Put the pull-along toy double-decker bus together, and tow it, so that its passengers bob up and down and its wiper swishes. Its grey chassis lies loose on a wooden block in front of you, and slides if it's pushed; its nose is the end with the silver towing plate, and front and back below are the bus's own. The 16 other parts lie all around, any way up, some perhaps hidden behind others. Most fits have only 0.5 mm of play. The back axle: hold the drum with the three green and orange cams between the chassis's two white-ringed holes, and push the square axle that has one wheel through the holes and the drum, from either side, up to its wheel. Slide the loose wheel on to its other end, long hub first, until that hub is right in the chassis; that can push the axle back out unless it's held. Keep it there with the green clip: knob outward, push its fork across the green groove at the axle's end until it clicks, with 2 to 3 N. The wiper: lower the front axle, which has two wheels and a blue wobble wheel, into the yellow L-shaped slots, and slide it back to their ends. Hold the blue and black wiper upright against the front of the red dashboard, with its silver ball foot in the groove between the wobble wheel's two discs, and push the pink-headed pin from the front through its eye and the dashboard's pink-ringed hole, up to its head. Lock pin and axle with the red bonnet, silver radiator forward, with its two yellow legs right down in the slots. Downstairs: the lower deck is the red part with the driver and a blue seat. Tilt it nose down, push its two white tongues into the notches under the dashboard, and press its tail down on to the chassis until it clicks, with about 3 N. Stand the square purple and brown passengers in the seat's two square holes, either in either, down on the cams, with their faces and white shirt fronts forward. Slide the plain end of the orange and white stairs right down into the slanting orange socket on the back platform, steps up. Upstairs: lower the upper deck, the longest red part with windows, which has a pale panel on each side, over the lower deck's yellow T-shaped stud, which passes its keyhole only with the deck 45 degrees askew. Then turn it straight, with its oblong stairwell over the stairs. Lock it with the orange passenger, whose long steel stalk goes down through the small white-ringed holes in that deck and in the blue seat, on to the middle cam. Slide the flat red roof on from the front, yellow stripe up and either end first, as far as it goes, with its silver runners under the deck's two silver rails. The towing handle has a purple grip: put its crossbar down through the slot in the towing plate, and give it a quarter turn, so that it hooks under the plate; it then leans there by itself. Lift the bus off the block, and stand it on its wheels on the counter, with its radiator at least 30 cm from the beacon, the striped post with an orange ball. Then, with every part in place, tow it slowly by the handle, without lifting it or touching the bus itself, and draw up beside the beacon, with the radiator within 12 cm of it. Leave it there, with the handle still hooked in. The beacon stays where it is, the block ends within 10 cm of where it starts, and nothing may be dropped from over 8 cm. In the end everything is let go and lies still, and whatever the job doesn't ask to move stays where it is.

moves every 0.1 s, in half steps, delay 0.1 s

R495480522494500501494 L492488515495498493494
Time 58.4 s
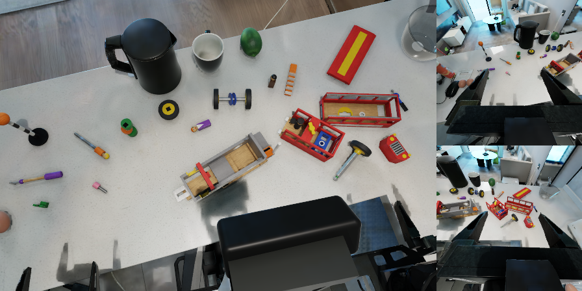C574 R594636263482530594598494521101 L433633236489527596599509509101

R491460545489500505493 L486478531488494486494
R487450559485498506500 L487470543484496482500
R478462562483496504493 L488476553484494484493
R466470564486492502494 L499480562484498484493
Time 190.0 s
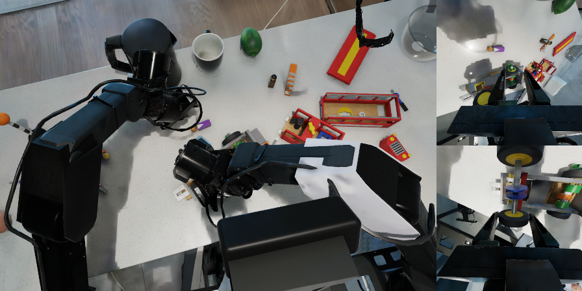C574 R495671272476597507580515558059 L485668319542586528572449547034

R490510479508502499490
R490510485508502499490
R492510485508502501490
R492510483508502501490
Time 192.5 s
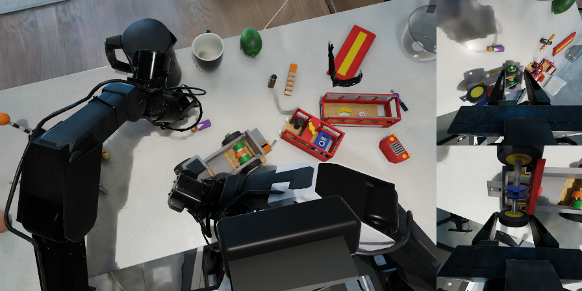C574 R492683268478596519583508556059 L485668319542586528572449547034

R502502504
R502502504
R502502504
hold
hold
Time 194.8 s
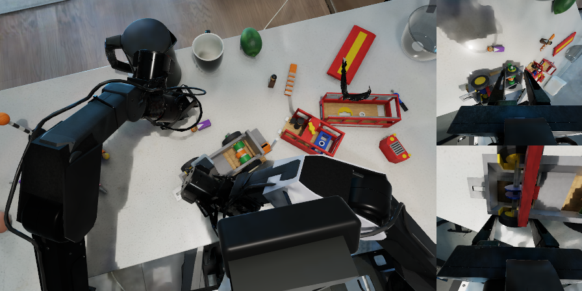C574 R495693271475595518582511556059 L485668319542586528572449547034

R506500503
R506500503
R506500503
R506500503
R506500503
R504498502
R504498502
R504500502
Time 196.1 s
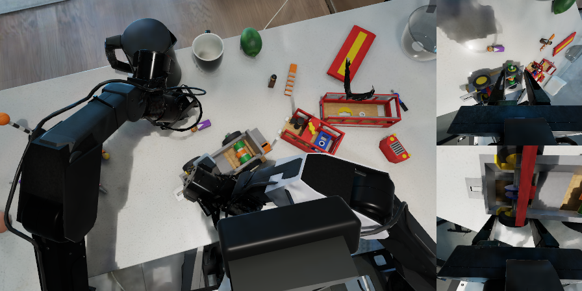C574 R496693271476595518582510556060 L485668319542586528572449547034

R502502502500502500510
R494502497
R501468488
R511434479498498502500
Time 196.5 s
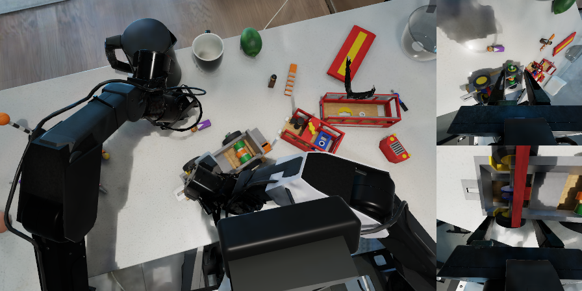C574 R497692272477595519583509555071 L485668319542586528572449547034

R516426502487506507494
R513438526476516513494
R518464549472524515489
R520478553472524515492
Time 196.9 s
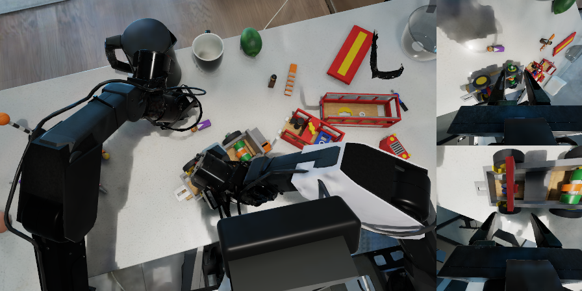C574 R501680275472596508587522545062 L485668319542586528572449547034

R520480549472522515489
R520474551472524517493
R522466553474524519489
R524464553474524519492
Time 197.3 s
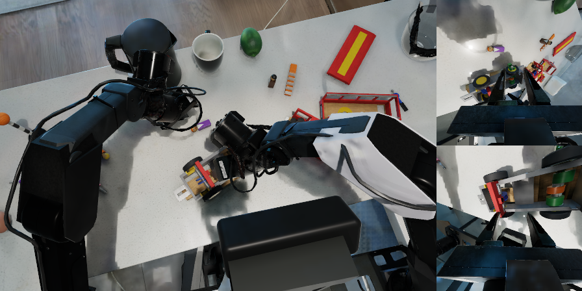C574 R505677283463593495589537528050 L485668319542586528572449547034

R526460551474524519489
R528458552476524519492
R532454554478526519488
R534450556480528520492
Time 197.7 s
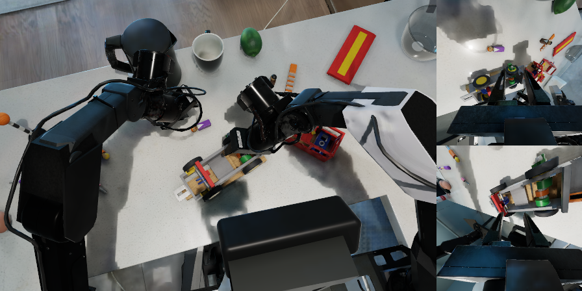C574 R510669293450585486586552504036 L485668319542586528572449547034

R533456560489532511495
R531462564498534502500
R517474542502522500500
R517476540502524498500
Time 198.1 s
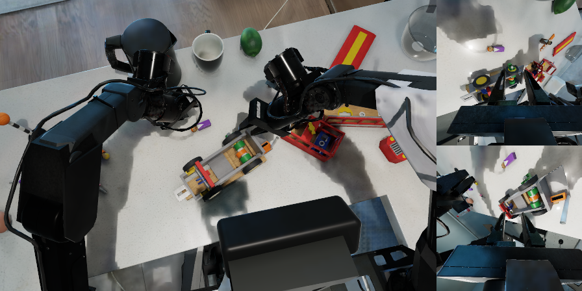C574 R516662304442581492581556482030 L485668319542586528572449547034

R522476549502532496500
R529470560506538497500
R531466560508538497500
R532464556506536499500
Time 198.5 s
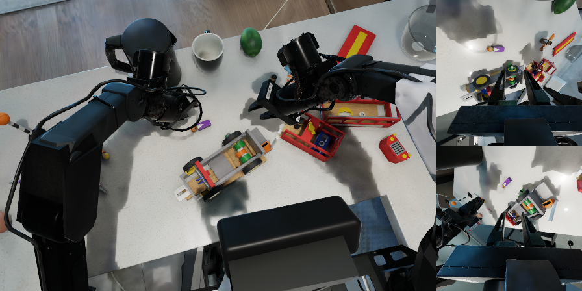C574 R522658314445584507577553464030 L485668319542586528572449547034

R532462554506538501500
R534460554508538501500
R534460552508538501500
R536458551508538503500
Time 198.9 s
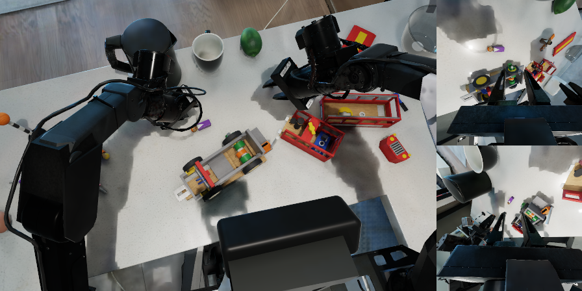C574 R529651325451584525565553446030 L485668319542586528572449547034

R536458549507536505500
R541458545507536505500
R545462544507538505500
R552490532497532506500
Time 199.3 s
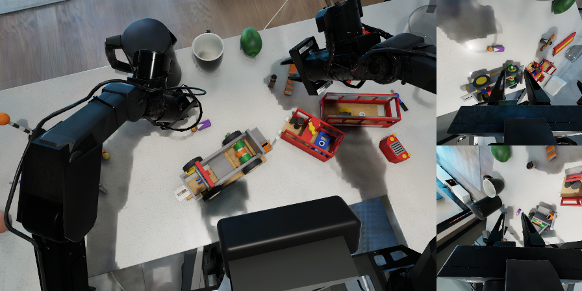C574 R538644335459582540548557433030 L485668319542586528572449547034

R560516521489526505500
R555528515488522503500
R556532507486522502500
R558536505483522504500
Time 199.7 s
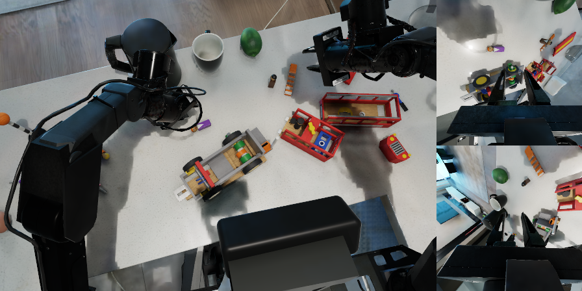C574 R549644340465582545532555423030 L485668319542586528572449547034

R562538505483520504500
R564538504483522506500
R566538500481524506500
R561534499483522504500
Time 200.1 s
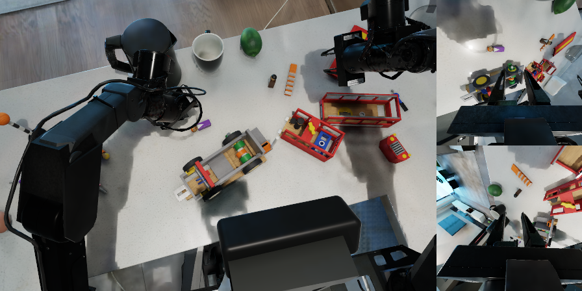C574 R562650341469585542517548414030 L485668319542586528572449547034

R561532497485522506500
R563532493483524508500
R559530495485522506500
R559530493485522506500
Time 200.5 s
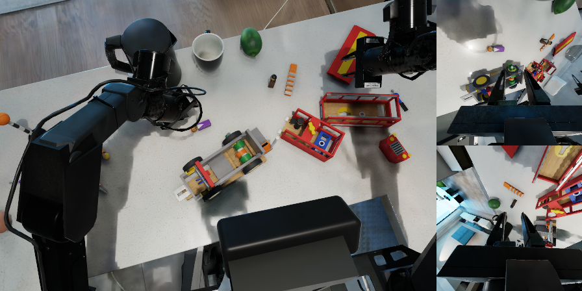C574 R574655342472588538501540408030 L485668319542586528572449547034

R562530489485524508500
R556526489487522507500
R556524487487524507500
R560524485485526510500
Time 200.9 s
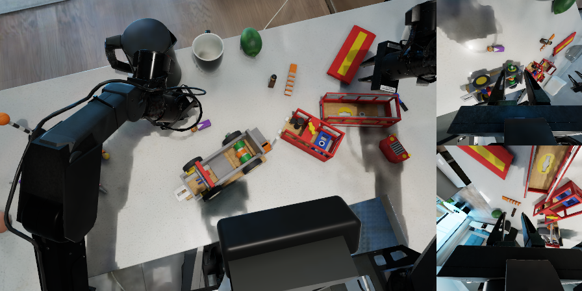C574 R586659340474590536484532407030 L485668319542586528572449547034

R554522486487522508500
R554524482487524508500
R557522479487526510500
R551518482489522507500
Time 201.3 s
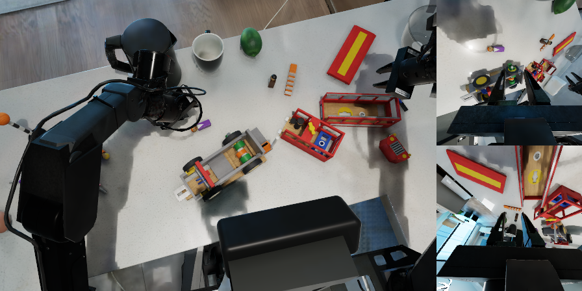C574 R599662338475591533464523409030 L485668319542586528572449547034

R551518480489524509500
R555518476488528513500
R547516479491522509500
R549522480489524509500
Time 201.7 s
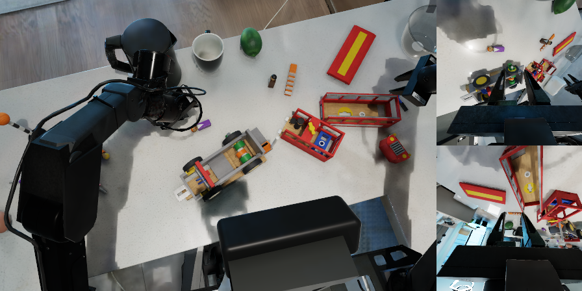C574 R609664335475592532450516415030 L485668319542586528572449547034

R553524480489528511500
R544522485491522507500
R541534497492520503500
R543542509492524501500
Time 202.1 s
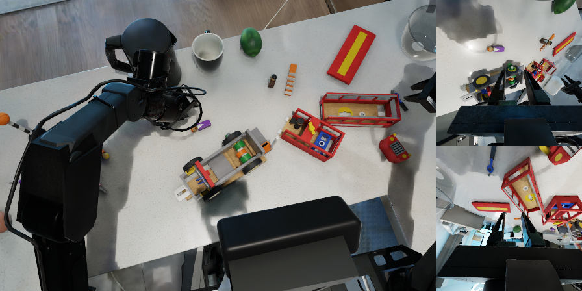C574 R619667332477592530436509424030 L485668319542586528572449547034

R549546512490524501500
R549550510490522501500
R549552508490522501500
R546552504490522499500
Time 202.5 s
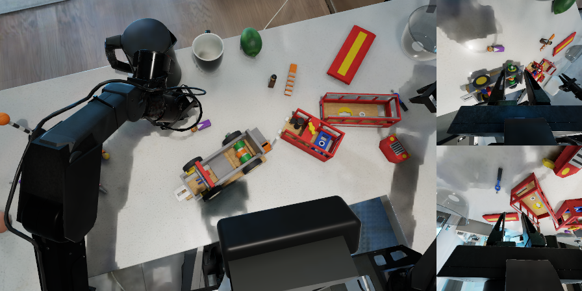C574 R628675334482594528424505435030 L485668319542586528572449547034

R528536501494514499500
R520528502496510502500
R522528503496512502500
R522528503496512500500
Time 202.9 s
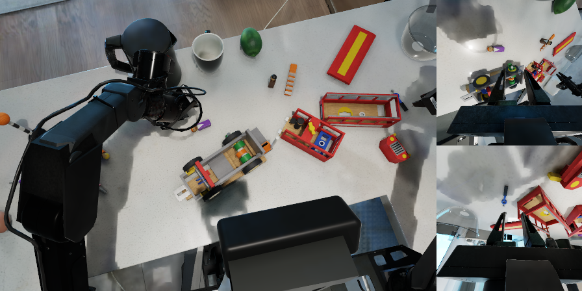C574 R635681334485595526418502443030 L485668319542586528572449547034

R516528500496508500500
R512520501498506502500
R512516503498506502500
R510516501498506500500
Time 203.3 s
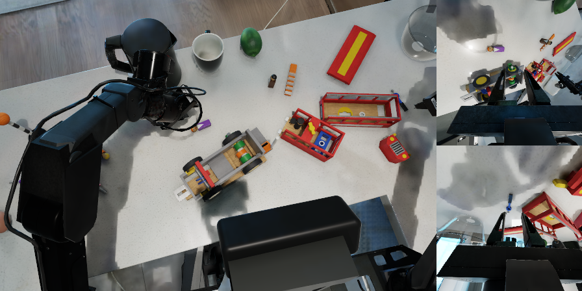C574 R639685334487596524414502449030 L485668319542586528572449547034

R506516501
R506516501498504502500
R506516501
R504512500
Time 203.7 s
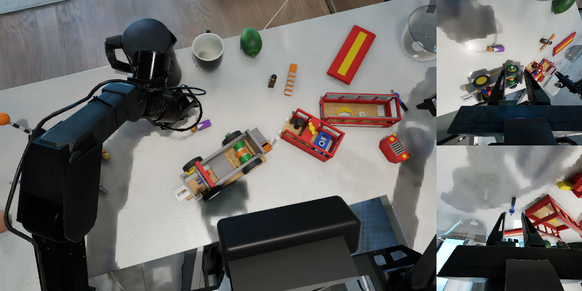C574 R641687334489596524413502451030 L485668319542586528572449547034

R498508500
R496504502
R496504502
R496504502
R496506502
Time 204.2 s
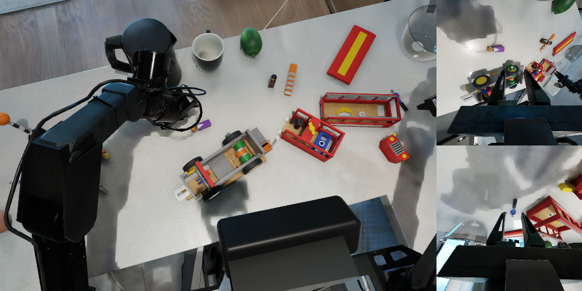C574 R642688334489596524412502452030 L485668319542586528572449547034

R496506500
R496504500
hold
hold
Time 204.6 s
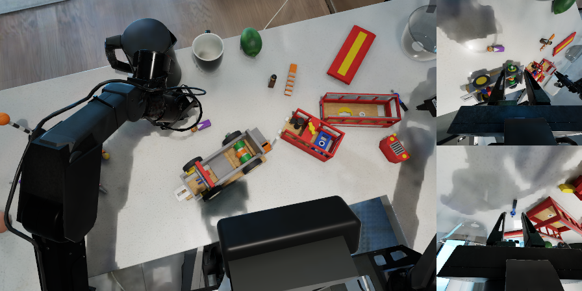C574 R642688334488596524412501452030 L485668319542586528572449547034

R492522503500502500500
R488540503500504502500
R484546500
R488540499
R490530501498502500500
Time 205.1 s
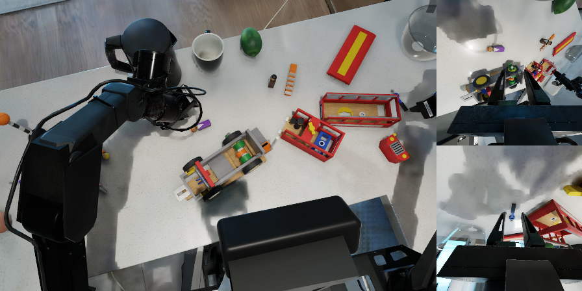C574 R640694334488596524411500454030 L485668319542586528572449547034

R492524501
R494520503
R497516506
R499516508
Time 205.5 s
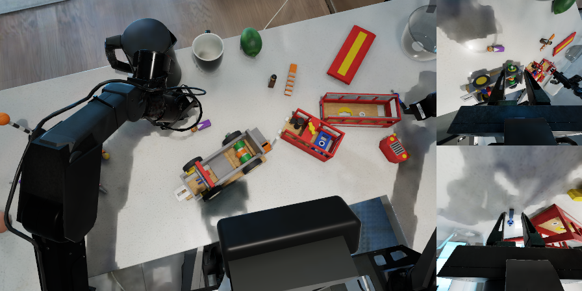C574 R639699335487597523411499454030 L485668319542586528572449547034

R499514510
R499514510
R499508506502498498471
R500504504502498498471
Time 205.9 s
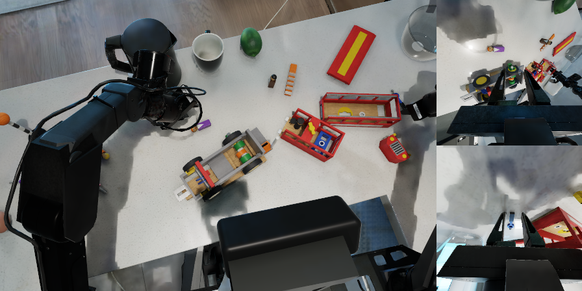C574 R639701336487597523411499454023 L485668319542586528572449547034

R500500502502500498485
R500500502500500498492
R498500500500500500492
R498500502500500500492
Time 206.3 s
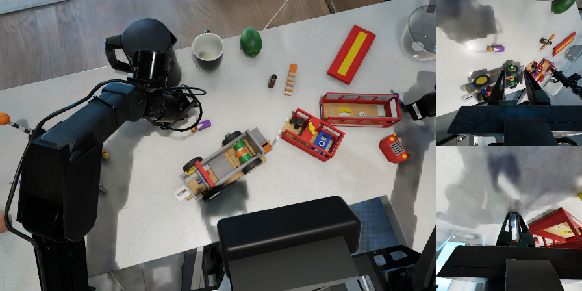C574 R639701336488596524411500454009 L485668319542586528572449547034

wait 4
R500476500 L476508485494496501500
R502452498 L449516472488494503500
R506436499 L432520464483492504500
R511444507 L449512474488494503500
R511468505 L451512472488494503500
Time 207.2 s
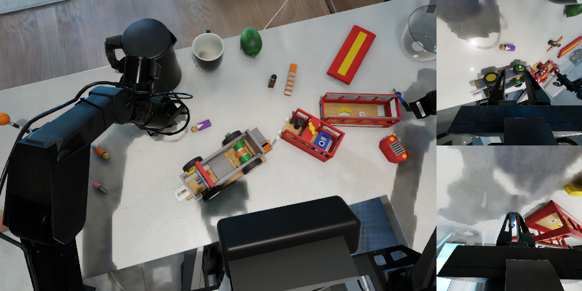C574 R638695335487597522411499454009 L476670315540589523571454553034

R508488501 L444516467486494502500
R504496498 L432522462483492504500
R506496501 L451514474488494503500
R506496499 L453514474488494503500
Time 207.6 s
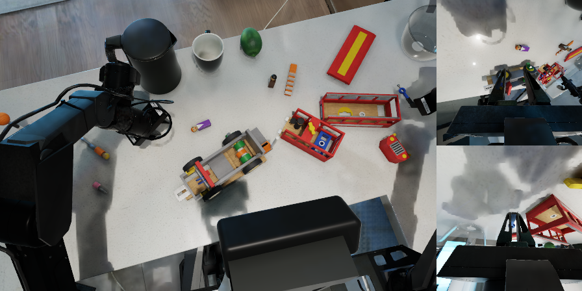C574 R638692336488596523411500454009 L466674309538591517569461560034

R506496499 L443514469486494502500
R504498498 L432520464483492504500
L451514474488494503500
L455514472488494503500
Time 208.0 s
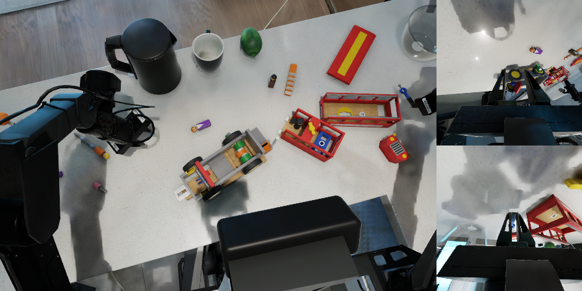C574 R639692336488596524411500454009 L456677304535593510567468566034

L446518467486494502500
L432524462481492504500
L451516474488492503500
L453516474488494503500
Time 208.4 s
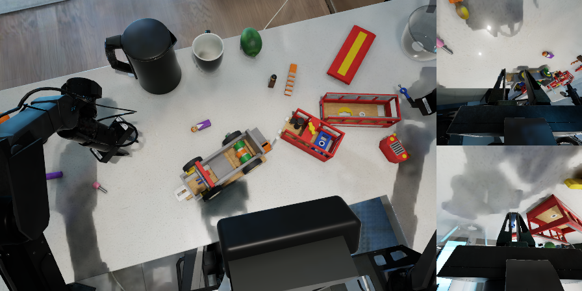C574 R639692336488596524411500454009 L445680298533594503565475572034

L445516471486494502500
L431520468483490504500
L452514480490492503500
L452514478490494503500
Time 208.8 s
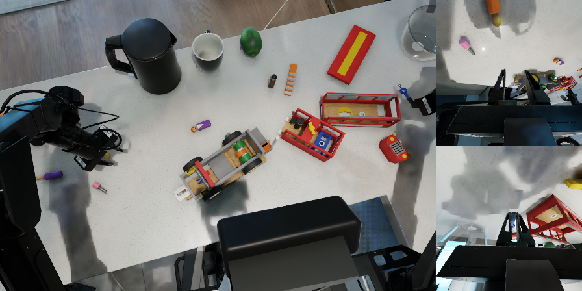C574 R639692336488596524411500454009 L435683293532595495562483577034

L445516471488494503500
L436520466485492504500
L451516476488494503500
L460512481490494501500
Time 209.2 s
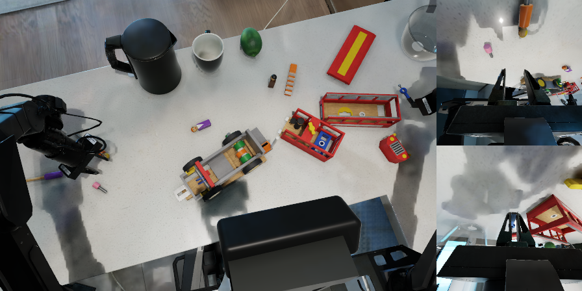C574 R639692336488596524411500454009 L425686288530595489559491580034

L464510484492496501500
L466510484492496503500
L471508486494496501500
L479506489496498502500
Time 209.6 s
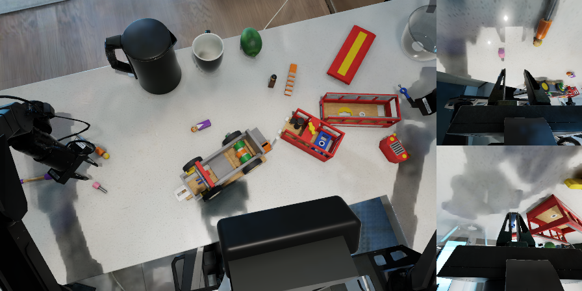C574 R639692336488596524411500454009 L418688285530594484557496582034

L481506490
L485504492496498502500
L485504492
L485506492496498500500
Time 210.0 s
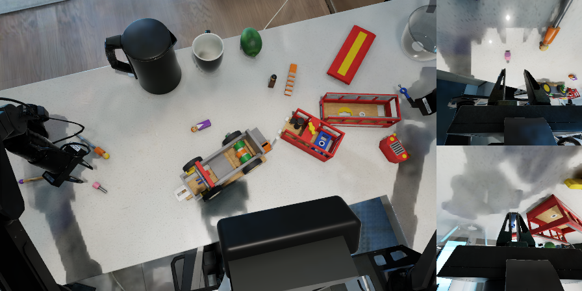C574 R639692336488596524411500454009 L415689283529594482556498583034

L485504492
L489504495
L494502497
L500500500
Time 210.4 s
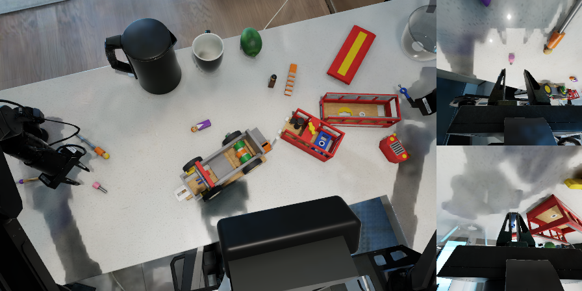C574 R639692336488596524411500454009 L413689282530594481555499583034

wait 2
L506506497502500514500
L515512494507502527500
L525514489511504529500
L526516487513504530500
